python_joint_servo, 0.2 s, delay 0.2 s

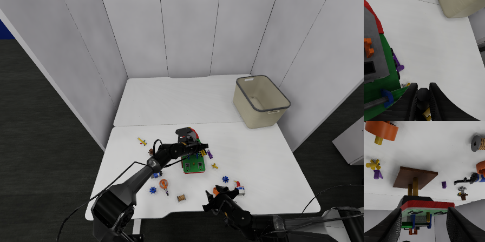R joints 79 78 -34 -68 42 -73, 183 -56 167, 69 32 -65, -39 92 3, 49. L joints -34 97 -76 -30 28 -9, 371 -11 243, 46 -60 -65, -26 -80 55, 13. Camera -45 70 929, 65 0 -76, -3 -100 -3
right.servo_j([1.380, 1.354, -0.600, -1.181, 0.730, -1.268])
right.gripper.move(0.049)
left.servo_j([-0.597, 1.699, -1.326, -0.526, 0.488, -0.162])
left.gripper.move(0.013)

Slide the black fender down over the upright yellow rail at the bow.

right.servo_j([1.211, 1.410, -0.791, -0.805, 0.804, -1.209])
left.servo_j([-0.419, 1.981, -1.692, -0.705, 0.468, 0.562])
left.gripper.move(0.000)
